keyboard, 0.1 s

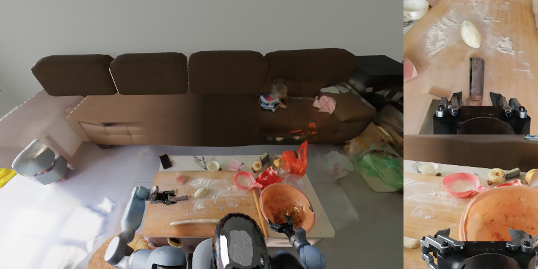R 428 1120 354, -16 59 79, 98 -1 21, 103. L -236 1261 529, 69 71 15, 21 0 -98, 52. Camera 1297, -2 72 69, 100 3 0

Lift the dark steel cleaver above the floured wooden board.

L> d1 x1
